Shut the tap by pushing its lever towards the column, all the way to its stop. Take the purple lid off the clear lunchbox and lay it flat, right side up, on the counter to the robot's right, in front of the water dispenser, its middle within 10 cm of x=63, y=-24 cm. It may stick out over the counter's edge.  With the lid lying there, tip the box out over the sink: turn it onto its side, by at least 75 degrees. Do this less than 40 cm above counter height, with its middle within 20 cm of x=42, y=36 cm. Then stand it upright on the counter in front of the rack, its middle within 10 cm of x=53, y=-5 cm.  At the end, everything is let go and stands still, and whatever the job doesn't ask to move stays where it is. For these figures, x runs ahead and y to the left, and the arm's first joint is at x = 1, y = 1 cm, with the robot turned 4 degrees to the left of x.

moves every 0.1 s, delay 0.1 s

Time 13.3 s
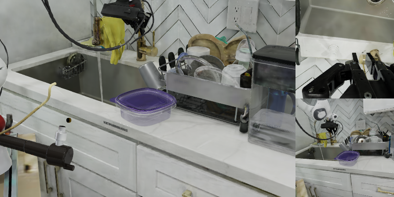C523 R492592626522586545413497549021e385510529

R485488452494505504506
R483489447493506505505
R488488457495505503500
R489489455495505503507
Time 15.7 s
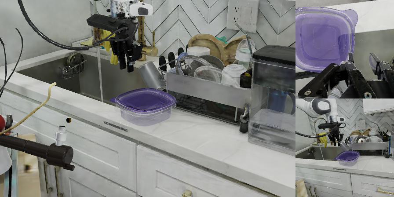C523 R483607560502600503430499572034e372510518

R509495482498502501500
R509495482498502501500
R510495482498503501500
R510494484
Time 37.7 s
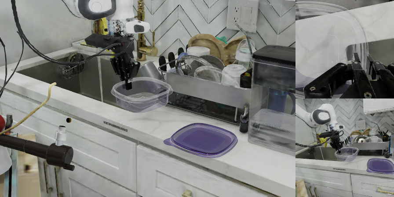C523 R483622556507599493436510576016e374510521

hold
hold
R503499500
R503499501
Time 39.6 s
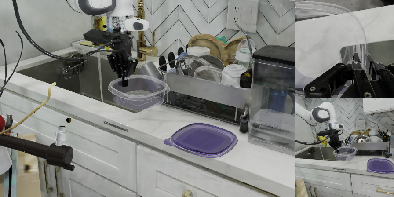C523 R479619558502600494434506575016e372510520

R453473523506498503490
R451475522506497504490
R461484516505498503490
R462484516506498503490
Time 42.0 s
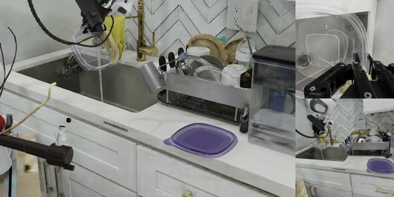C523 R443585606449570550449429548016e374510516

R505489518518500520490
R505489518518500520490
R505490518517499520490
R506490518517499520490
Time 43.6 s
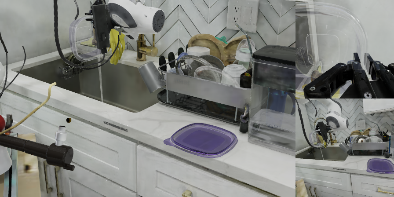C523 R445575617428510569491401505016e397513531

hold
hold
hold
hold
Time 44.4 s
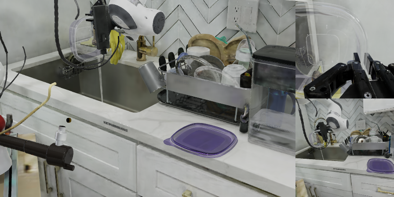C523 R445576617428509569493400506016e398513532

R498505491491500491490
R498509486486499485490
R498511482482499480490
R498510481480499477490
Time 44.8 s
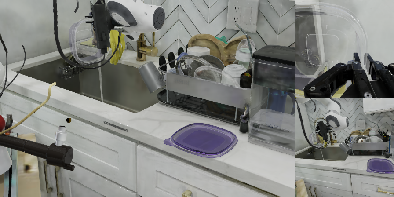C523 R445577616428515568489401511016e397513531

R497510481480500476490
R497511481480500475490
R496513481480499476490
R495515480480499476490
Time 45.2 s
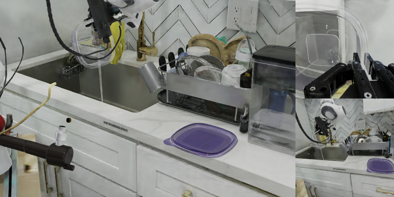C523 R445580610434545560468411531016e387511524

R496518477481499476490
R498520474481500475490
R502522467481500475490
R505523462482499475490
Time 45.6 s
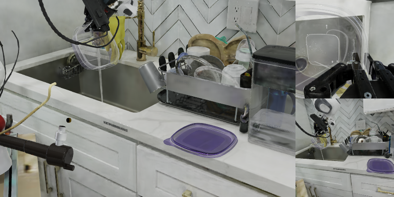C523 R445584604444568547450427546016e379510519

R509524456482499475490
R512525453483499475490
R510519463487499480490
R510519462488499481490
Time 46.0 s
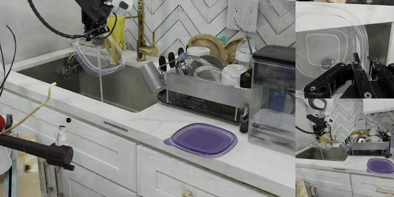C523 R447590593459585533436448556016e371510514

R512521460486498479490
R511518466488499482490
R511519464488498481490
R513519461487498479490
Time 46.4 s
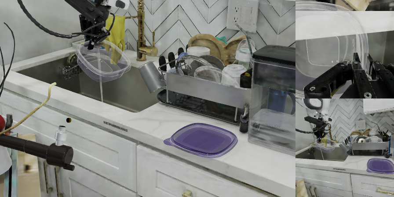C523 R449595583471593521429464561016e365511511

R512516466489498481490
R516517466490498483490
R521519465490497483490
R523519467490497484490
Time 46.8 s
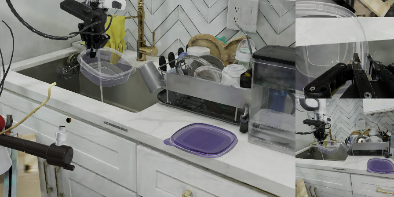C523 R453601574483598511425480563016e360512510

R528521468492497486490
R532522470493497488490
R536523470494497489490
R529518477495496491490
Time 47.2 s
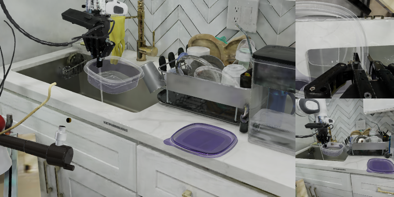C523 R459607566493600504424492565016e359512511

R532519478495495493490
R536520477495494493490
R541523473495494492490
R535519477496494493490
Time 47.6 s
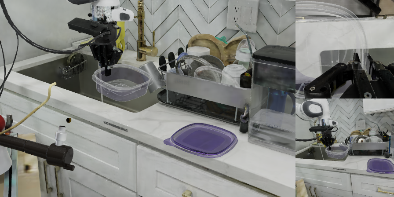C523 R467612560497600501425498566016e363511513

R536521477496494494490
R538521477495493493490
R540522475495493493490
R534517479495493494490
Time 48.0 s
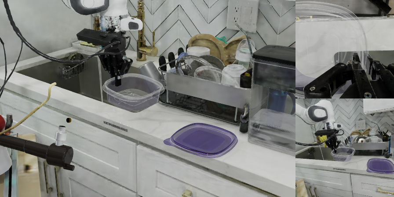C523 R475619554501600498425502566016e369510516

R529518484496493495490
R526517489497493495490
R524517491497494495490
R520516493497494496490
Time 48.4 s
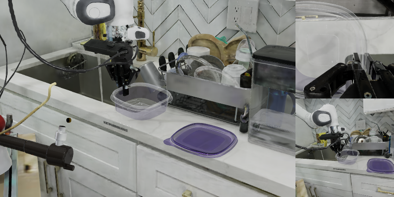C523 R481625550503600496425505566016e375510519

R516515495497494497490
R513512496498494497490
R512509497498493496490
R512508497498494496490
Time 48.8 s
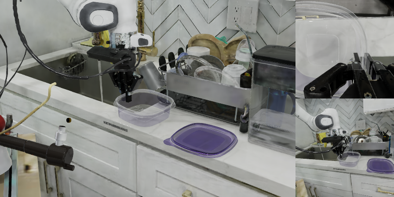C523 R483630550503600495425506566016e379510521

R510505497498494496490
R509505496498494497490
R509506497498494497490
R509505497498494496490
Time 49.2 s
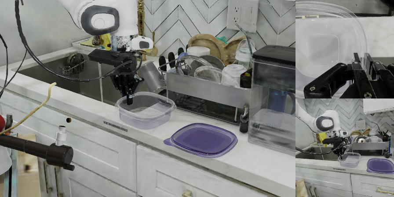C523 R483632550503600495425506565016e381510522

R509503497499494496490
R508501497499494496490
R506501496499494497490
R506501496498494497490
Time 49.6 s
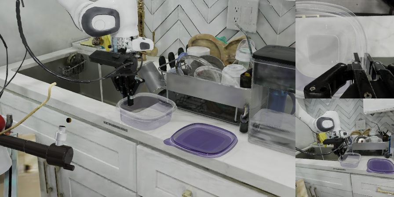C523 R484633550504600495425506565016e382510522

R506501496498494497490
R505501497499495497490
R503500498499496498490
hold
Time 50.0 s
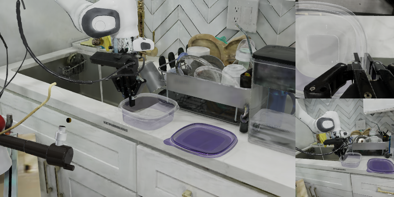C523 R485634550506600494422508562016e382510523

hold
hold
hold
hold
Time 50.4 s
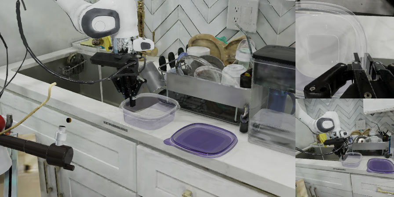C523 R486634549507600494421509561016e382510523

hold
R499499500500501500524
R499499500500501500524
R499499500500500500524
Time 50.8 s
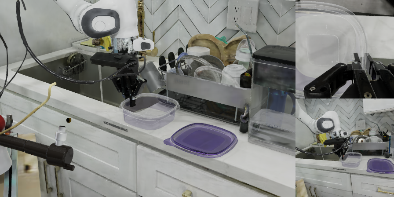C523 R486634549507600494421509561016e382510523

R499499500500500500522
R499499500500500500513
hold
hold
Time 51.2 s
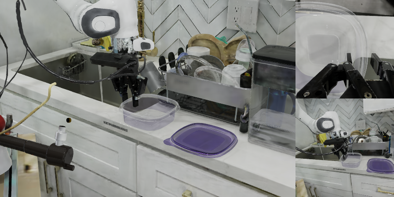C523 R486634549507600494421509561040e382510523

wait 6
R500496500
R500491500
R499478500500501500508
R499466499500501501508
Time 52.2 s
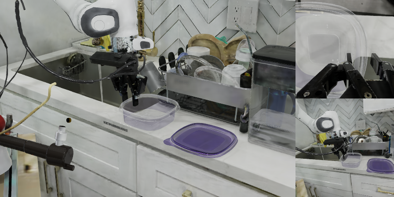C523 R486633549508600494421510561040e381510523

R496450496500501501524
R496439493500500501518
R494435491500500501532
R492436489500500501523
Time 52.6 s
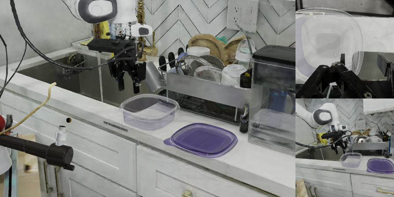C523 R485620548508600494422510561064e373510519

R493450490500499501519
R495463492500499501510
R498480496
R500491498
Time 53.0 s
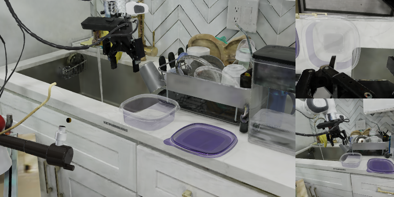C523 R482605546509599495422510562088e364511515

R502497499499499503500
R503499500499499503500
R503499500499499503500
R504499500499499503500
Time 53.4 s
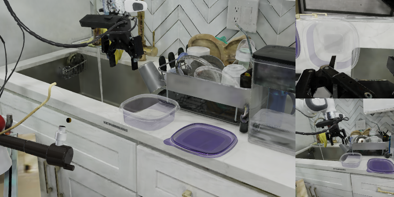C523 R481604545509599495422510562088e363511514

R505499500
R505500501
R504500501
R502501501
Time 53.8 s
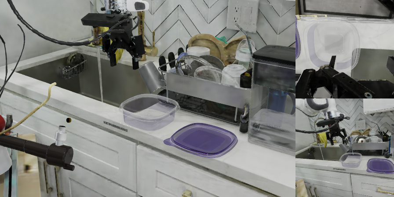C523 R482603545507600494422509561088e365511515

hold
R499500502
R498499502
R498499502
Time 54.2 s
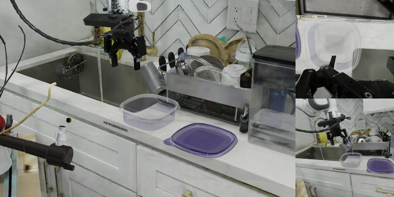C523 R483604545506600493421509561088e366511516

R498499501
R498499501
R498499500
R498499500
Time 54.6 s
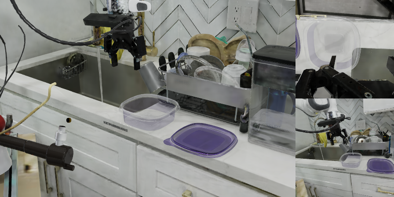C523 R483604546506600494422509561088e366511516

R498499500
hold
hold
hold
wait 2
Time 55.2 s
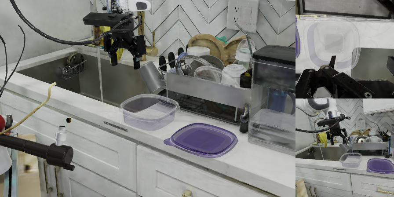C523 R483603546506600494422509561088e366511516

R499502500
R499502500
R499502500
hold
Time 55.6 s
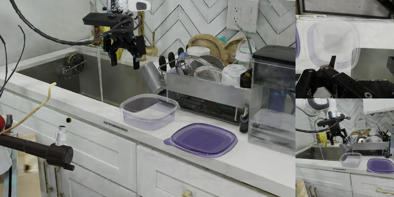C523 R483603546506600494422509561088e366511516

done
